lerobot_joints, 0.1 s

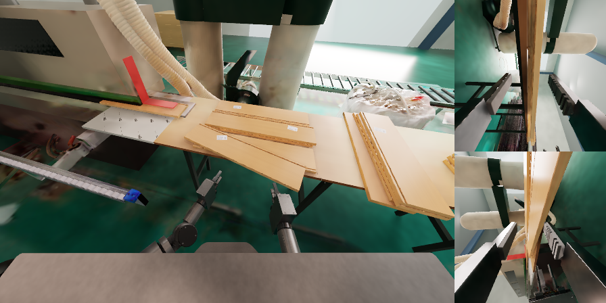R joints 70 -108 46 85 -110 -45 0, 369 -195 81, 98 -3 -17, -17 1 -99, 34. L joints -75 -114 131 -74 -30 -19 -33, 475 35 10, 88 -48 0, 1 0 100, 46. Torso joints 43. Base. Camera 84 2 630, 67 -1 -74, 0 -100 1
{"right_j1.pos": 69.5, "right_j2.pos": -108.3, "right_j3.pos": 46.1, "right_j4.pos": 85.4, "right_j5.pos": -110.2, "right_j6.pos": -44.8, "right_j7.pos": 0.1, "right_grip.pos": 43, "left_j1.pos": -74.5, "left_j2.pos": -114.2, "left_j3.pos": 131.3, "left_j4.pos": -74.1, "left_j5.pos": -29.7, "left_j6.pos": -19.2, "left_j7.pos": -33.3, "left_grip.pos": 59, "t1.pos": 43.0, "forward.pos": 0.0, "left.pos": 0.0, "turn_left.pos": 0.0}

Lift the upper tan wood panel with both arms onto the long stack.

{"right_j1.pos": 69.5, "right_j2.pos": -108.3, "right_j3.pos": 46.1, "right_j4.pos": 85.4, "right_j5.pos": -110.2, "right_j6.pos": -44.8, "right_j7.pos": 0.1, "right_grip.pos": 42, "left_j1.pos": -74.5, "left_j2.pos": -114.2, "left_j3.pos": 131.3, "left_j4.pos": -74.1, "left_j5.pos": -29.7, "left_j6.pos": -19.2, "left_j7.pos": -33.3, "left_grip.pos": 58, "t1.pos": 43.0, "forward.pos": 8.0, "left.pos": 6.3, "turn_left.pos": 0.6}
